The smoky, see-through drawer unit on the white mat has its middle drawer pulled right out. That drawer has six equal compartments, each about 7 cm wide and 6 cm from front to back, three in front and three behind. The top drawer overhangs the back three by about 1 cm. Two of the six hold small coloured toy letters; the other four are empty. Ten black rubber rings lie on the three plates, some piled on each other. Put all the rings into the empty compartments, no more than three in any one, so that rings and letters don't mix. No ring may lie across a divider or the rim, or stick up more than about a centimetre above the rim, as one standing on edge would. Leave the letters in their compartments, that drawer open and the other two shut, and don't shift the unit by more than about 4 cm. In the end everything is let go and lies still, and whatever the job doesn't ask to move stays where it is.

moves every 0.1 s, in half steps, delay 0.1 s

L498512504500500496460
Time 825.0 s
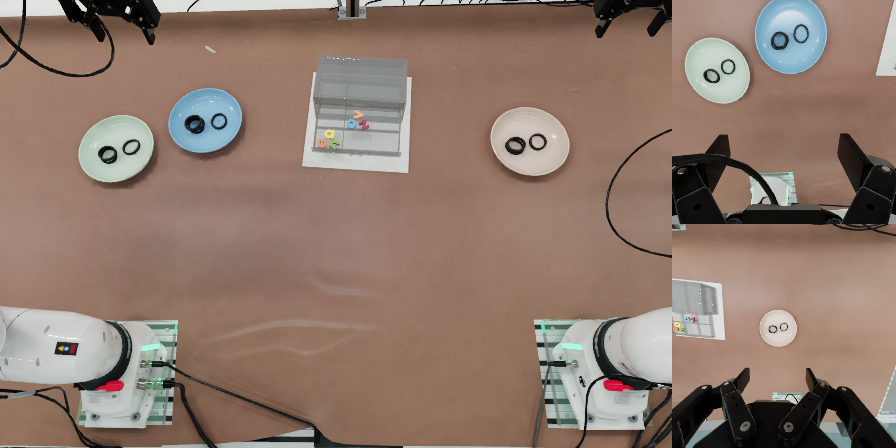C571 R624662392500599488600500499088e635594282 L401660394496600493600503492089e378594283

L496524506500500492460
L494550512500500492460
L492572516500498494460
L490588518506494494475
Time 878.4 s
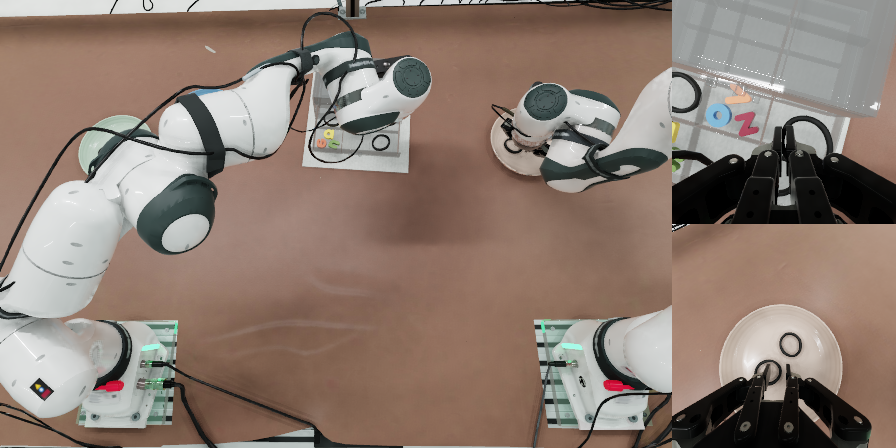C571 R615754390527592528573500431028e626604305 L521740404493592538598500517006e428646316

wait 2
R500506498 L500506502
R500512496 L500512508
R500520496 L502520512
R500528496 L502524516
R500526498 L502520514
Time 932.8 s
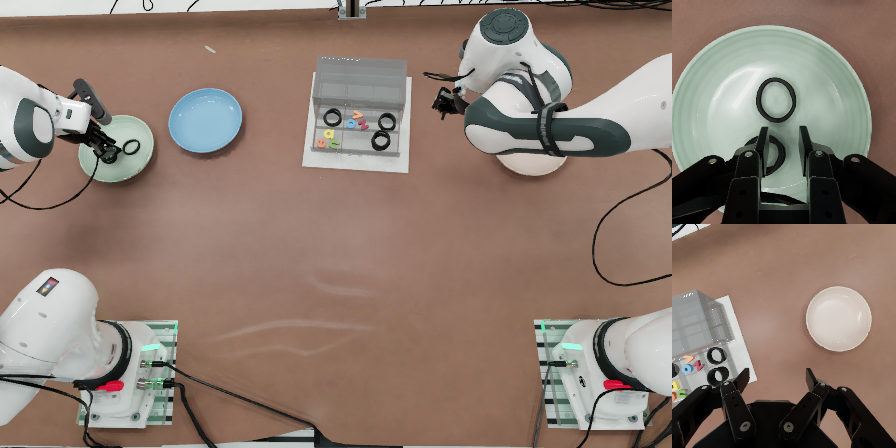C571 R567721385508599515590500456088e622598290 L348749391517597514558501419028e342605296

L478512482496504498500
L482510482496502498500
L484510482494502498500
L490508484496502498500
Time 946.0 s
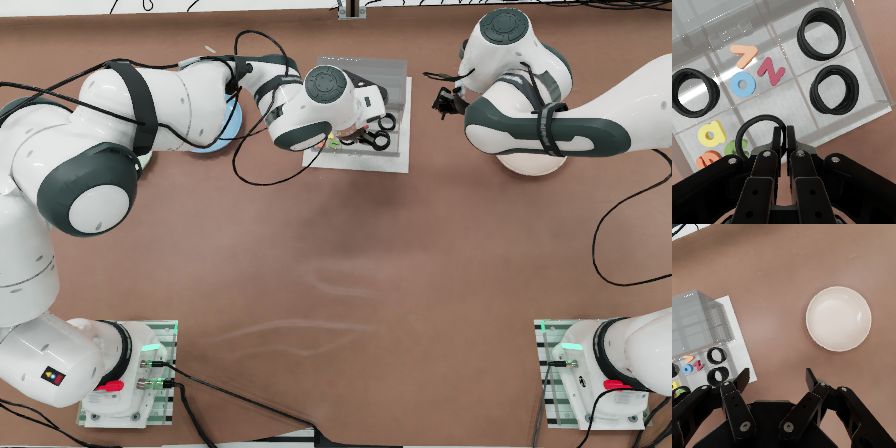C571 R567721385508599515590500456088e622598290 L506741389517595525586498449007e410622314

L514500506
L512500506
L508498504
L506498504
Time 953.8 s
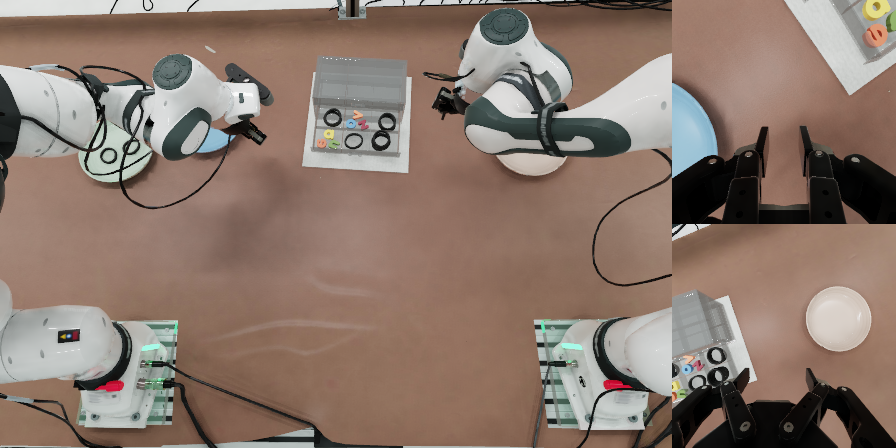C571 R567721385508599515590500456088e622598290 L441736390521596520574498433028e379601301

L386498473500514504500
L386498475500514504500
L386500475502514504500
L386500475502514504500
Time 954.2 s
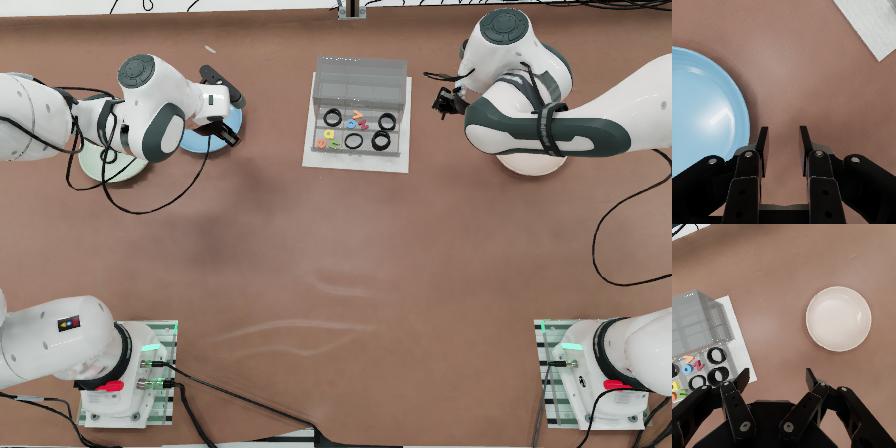C571 R567721385508599515590500456088e622598290 L428737390522596519571497430028e375600299

L388502475502514506500
L388504475502514506500
L390504475500514506500
L390506473500514506500
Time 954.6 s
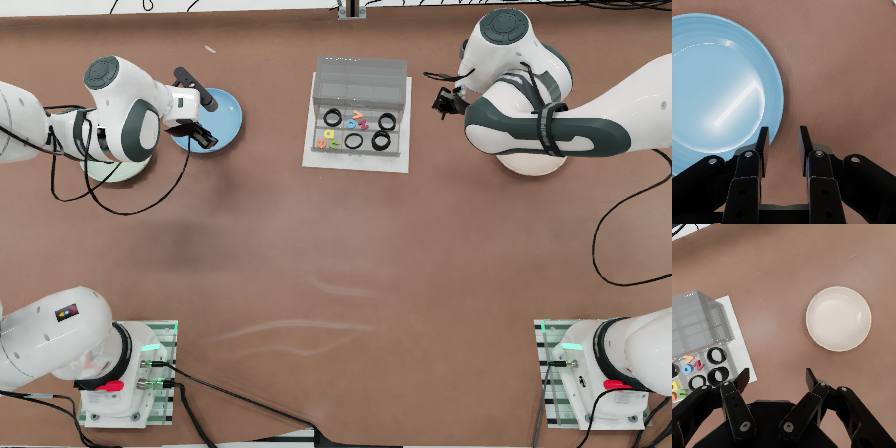C571 R567721385508599515590500456088e622598290 L411739390523596518566498425028e370599297

L390506473500514506500
L392508471498514504500
L396508471498514504500
L398510471496514504500
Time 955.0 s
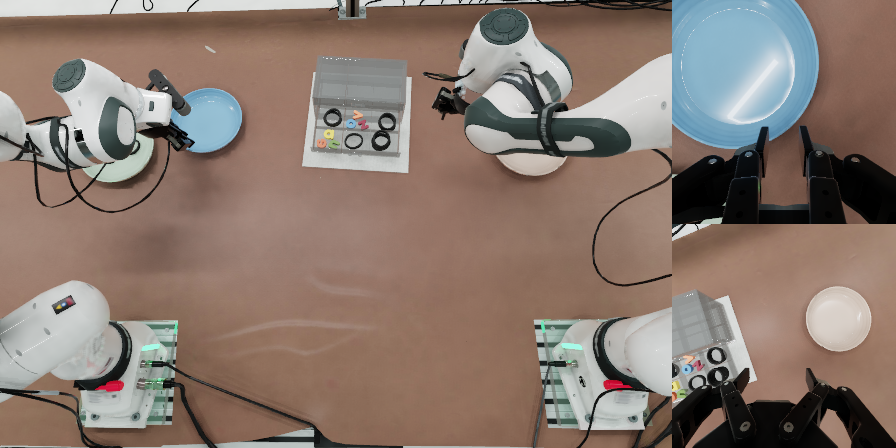C571 R567721385508599515590500456088e622598290 L395741390523596518562500422028e365599296

L400510471496514504500
L402514473496514502500
L402516475496514500500
L404520477496514500500
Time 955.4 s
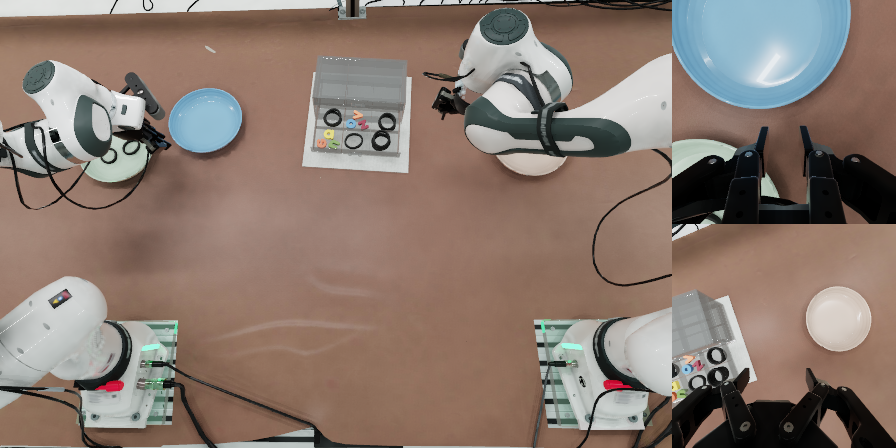C571 R567721385508599515590500456088e622598290 L380743389521596517558501419028e361599295

L406522479496512498500
L410524483496512496500
L412526487496512496500
L412526491496514496500
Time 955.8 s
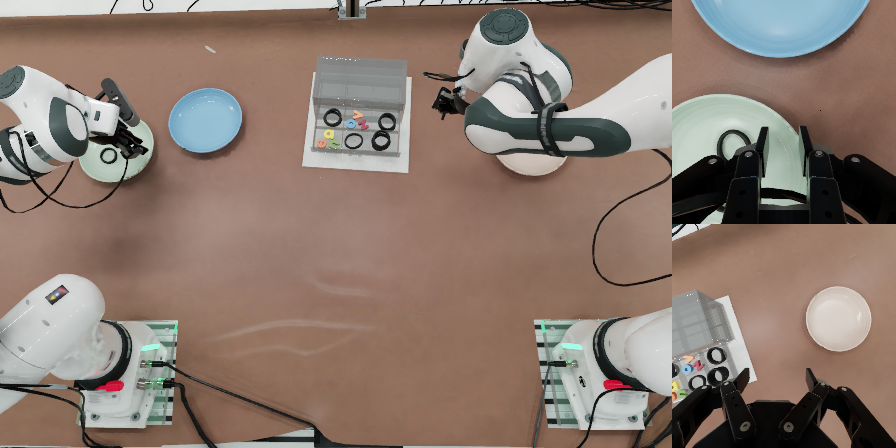C571 R567721385508599515590500456088e622598290 L367745388521597516556502417028e357600295

L414528493496514496500
L440522493496512496500
L448522493496510496500
L456520494496510496500
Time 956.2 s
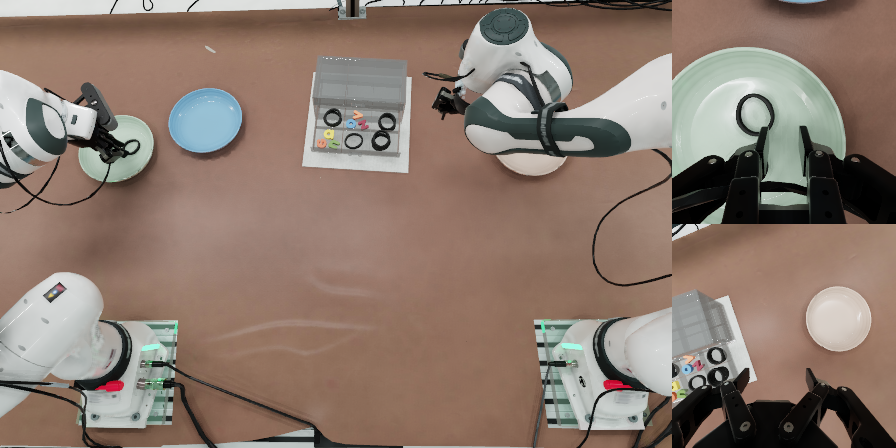C571 R567721385508599515590500456088e622598290 L354748388521597515554501416028e351602297

L464514492496510496500
L466514492498510496500
L468514492498508496500
L472512490498508496500
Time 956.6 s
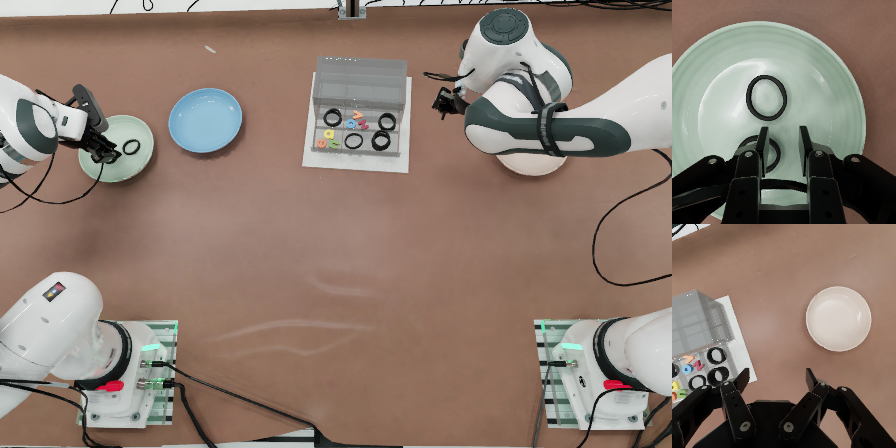C571 R567721385508599515590500456088e622598290 L349750388521597514553501415028e348604298

L476514490498508496500
L480512490498508496500
L482512490496508496500
L488510490496508498500
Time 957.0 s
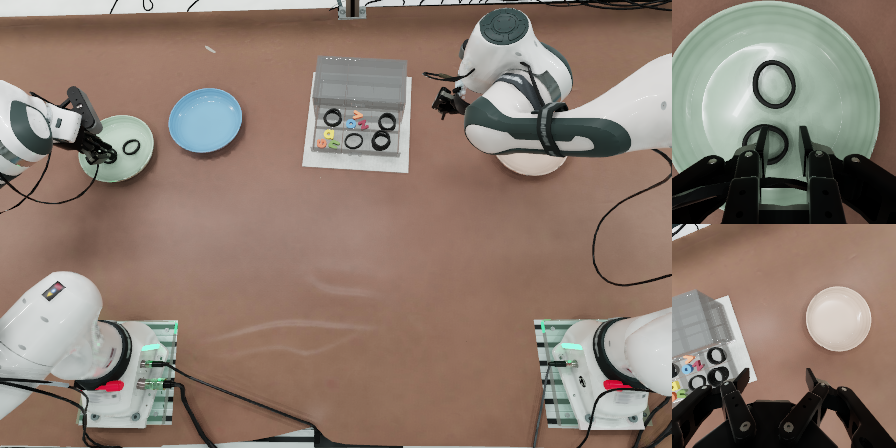C571 R567721385508599515590500456088e622598290 L345752388522597515552501415028e345605298

L490512490498506498500
L490514490498506498500
L494512490498506496500
L494510492498506498500
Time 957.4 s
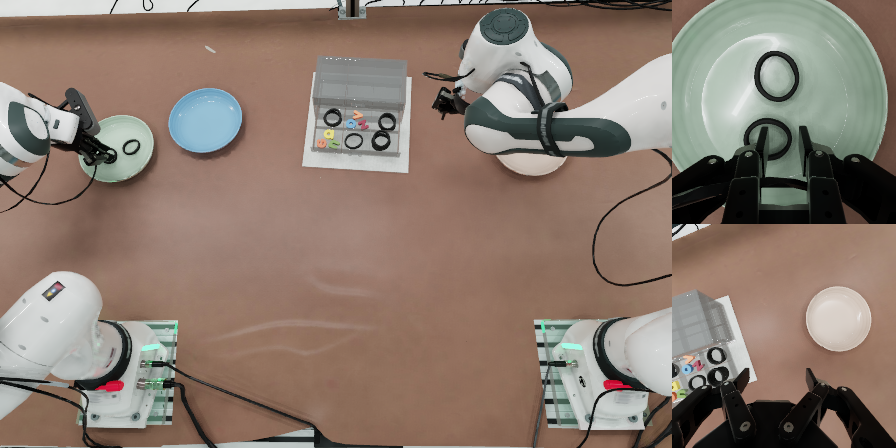C571 R567721385508599515590500456088e622598290 L343753388522597514552501415028e344606299

L498508492498506498500
L498506492498506498500
L500504492498506498500
L500502492500506498500
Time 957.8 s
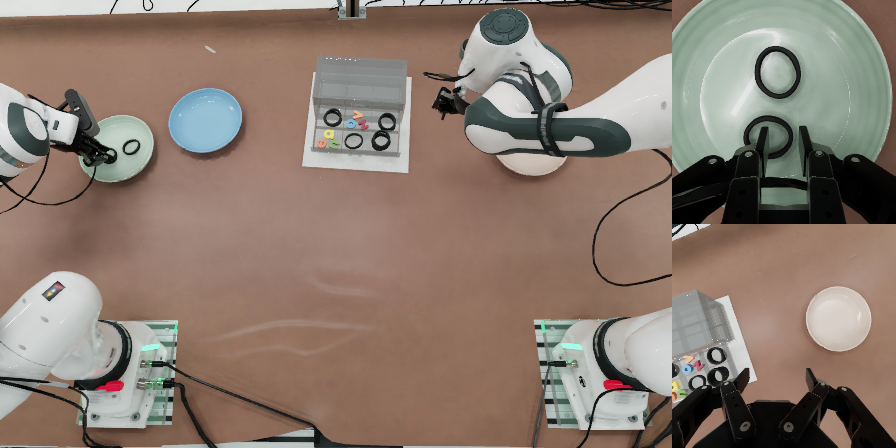C571 R567721385508599515590500456088e622598290 L342754388522597514552500415028e343606299

L502502492500506498500
L502502492500506498500
L502502492500506498500
L502502492500506498500
L502502492500506498500
L502502492498506498500
L502502492
L502500494
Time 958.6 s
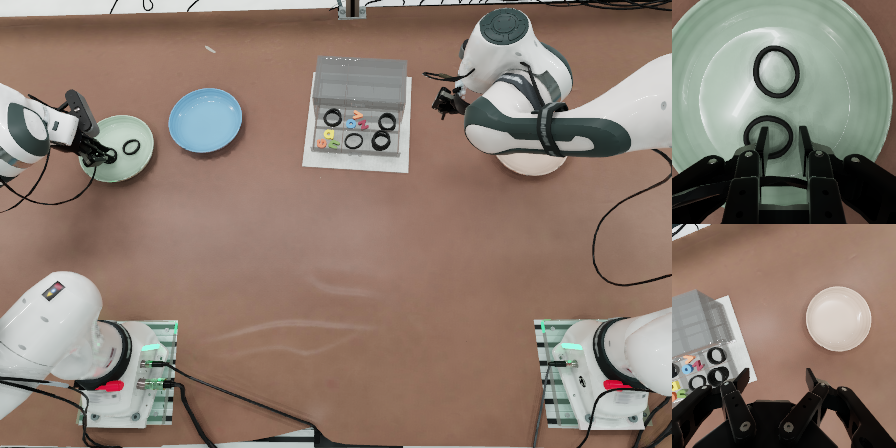C571 R567721385508599515590500456088e622598290 L342754388522597513550500413028e343606299

L502500494
L500498496
L500498496
L500498496
L500498496
L500498496
hold
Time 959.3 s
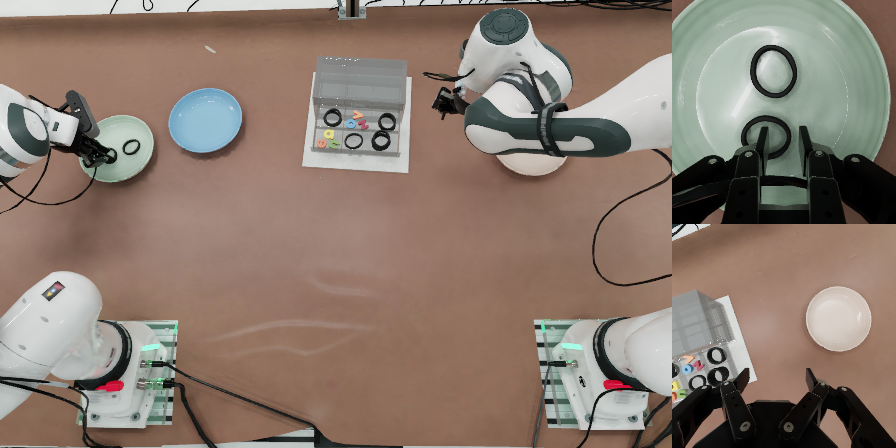C571 R567721385508599515590500456088e622598290 L342754387522597513550500413028e343607299

hold
hold
hold
hold
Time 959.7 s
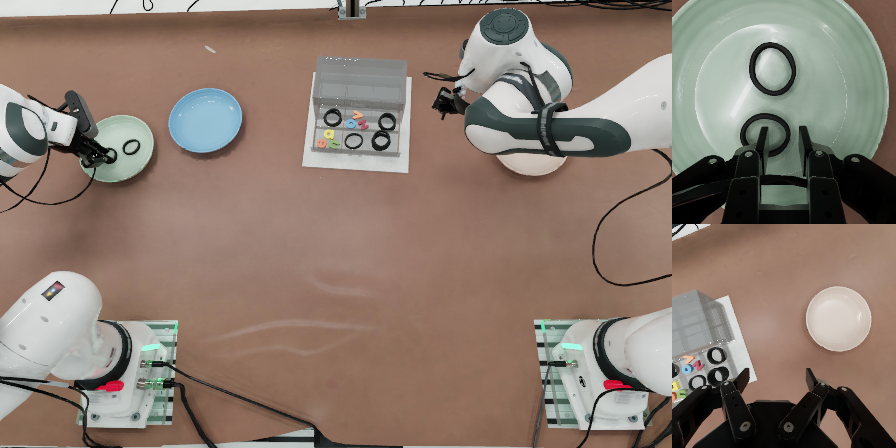C571 R567721385508599515590500456088e622598290 L342754387523597512549499413028e343607299

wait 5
L502508498
L502514498
L502514498
L502520500
L500524500
L498524502
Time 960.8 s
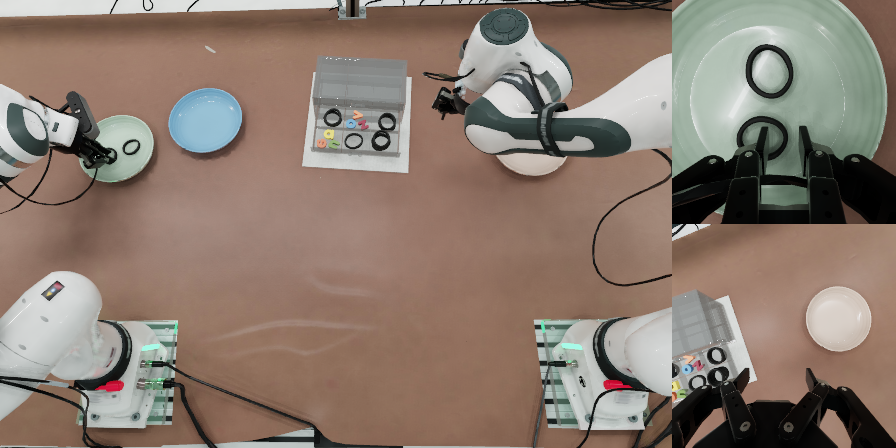C571 R567721385508599515590500456088e622598290 L343755387524596512549498413028e342607300

L496524504
L494522506
L492518506
L492514508
